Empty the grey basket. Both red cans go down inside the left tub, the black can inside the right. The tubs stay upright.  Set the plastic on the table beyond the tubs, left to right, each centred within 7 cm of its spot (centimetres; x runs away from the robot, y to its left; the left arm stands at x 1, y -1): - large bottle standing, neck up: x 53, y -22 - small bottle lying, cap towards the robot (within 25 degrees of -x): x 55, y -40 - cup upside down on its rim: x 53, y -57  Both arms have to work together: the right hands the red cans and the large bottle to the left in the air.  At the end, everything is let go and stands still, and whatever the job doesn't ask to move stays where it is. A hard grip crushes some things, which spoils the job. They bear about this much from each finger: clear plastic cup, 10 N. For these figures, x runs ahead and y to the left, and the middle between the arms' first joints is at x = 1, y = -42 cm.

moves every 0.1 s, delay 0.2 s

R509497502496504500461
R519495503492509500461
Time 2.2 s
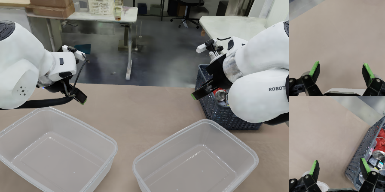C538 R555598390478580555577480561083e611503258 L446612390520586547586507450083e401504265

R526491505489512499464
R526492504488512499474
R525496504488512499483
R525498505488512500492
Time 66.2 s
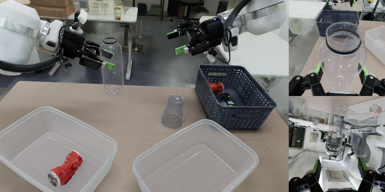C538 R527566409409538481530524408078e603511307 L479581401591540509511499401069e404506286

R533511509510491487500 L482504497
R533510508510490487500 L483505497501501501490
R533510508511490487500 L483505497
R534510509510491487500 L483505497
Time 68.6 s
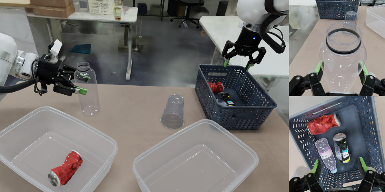C538 R598599428499599512598504479078e605509303 L457606399591541509510500400069e407509294

R502507499502499498500 L500503500
R500511499502499497500 L500504500
R501508500 L500504500
R501506501502499498500 L499503500
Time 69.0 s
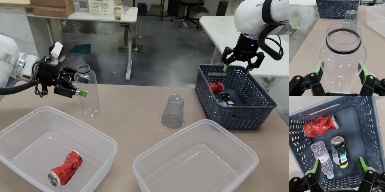C538 R599602428501599514598502481078e604509302 L458607399591541509510500400069e407509295

R501507501 L499503500
R501508500502499498500 L500503500
R501506500 L500503500
R500503500 L500502500
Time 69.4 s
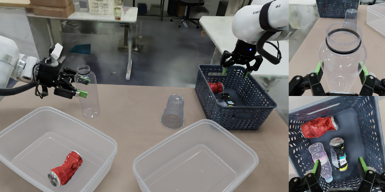C538 R599605428503599516598500482078e604509302 L457608399591541509510500400069e408509296

hold
hold
hold
hold
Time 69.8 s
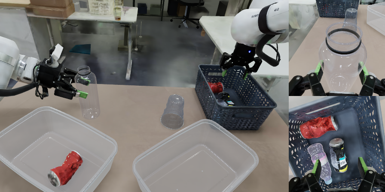C538 R599606428503599517598500483078e604509302 L457609399591541509510500400069e408509296

hold
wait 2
R500511500500498500494 L500500501500499500514
R499521501500497500494 L500500501500499500514
R499529502500497500500 L500500500500500500514
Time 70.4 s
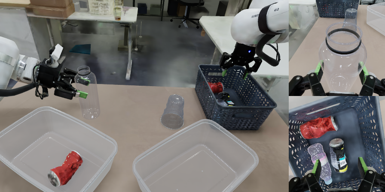C538 R599606428503599517599499483076e604509303 L457609399591541509510500401069e408509296

R498528503500497501500 L499500499500500500508
R498526502500497501500 L488495498
R498526502501497501500 L477490497
R499527504 L470486495
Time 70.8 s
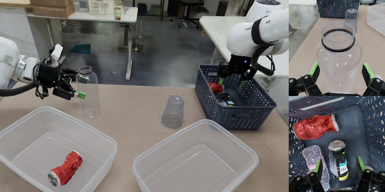C538 R598618428503599517599499488071e603511307 L456609399591541510511500401083e407509296

R499526504500498501500 L471486494
R499515503 L485494496
R499512504 L487494497
R499511504 L486494497
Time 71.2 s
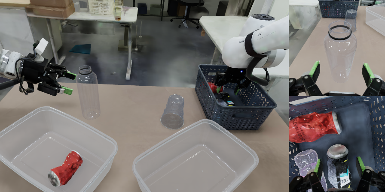C538 R598628429502598517600500490071e602513311 L445603398591540510511500401083e403508293

R500516504 L482492497
R500511504 L488494497
R500506502 L493497498
R500505502 L493497498
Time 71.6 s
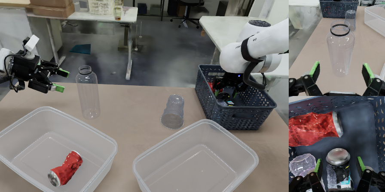C538 R598633430502598517600500490071e602515314 L440601397591540510511500401083e401508292

R499507502 L491496498
R499507502 L492496498
R499505502 L494496498
R500505502 L494497498
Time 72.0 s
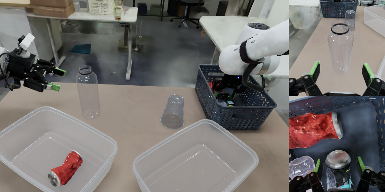C538 R598635431502598517600500490071e602515315 L437600397591540510511500401083e400508291

R500505502 L493496498
R500504502 L495498498
R499502502 L498499498
hold
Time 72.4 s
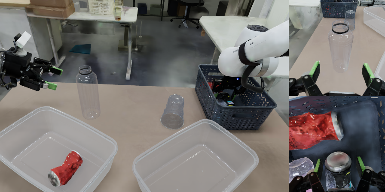C538 R598636431502598517600500490071e602516316 L435599397591540510511500401083e400507291

hold
hold
hold
hold
hold
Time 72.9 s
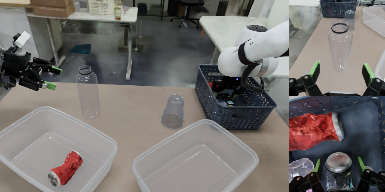C538 R598636431502598517600500490071e602516316 L435599397591541509510500401083e399507290

hold
hold
R500500500500500500460
R500499500500500500460
R500499500500500500460
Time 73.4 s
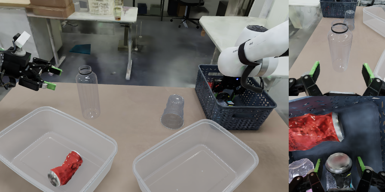C538 R598636431502598517600500490064e602516316 L434599397591541509510500401083e399507290

R500500499500500500460
R500500499500500500460
R500500499500500500460
R500480497500501500460
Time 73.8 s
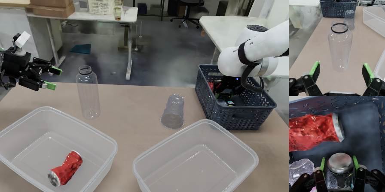C538 R598636431502598517600500490054e602515315 L435599397591541509510500401083e399507290

R500461496
R500443495
R501442495
R501446497
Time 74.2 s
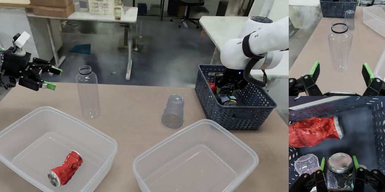C538 R598622431501598518599501490054e603513310 L435599397591541509510500401083e399507290

R501445497
R498445493499499499490
R496447490
R491462482500497499490
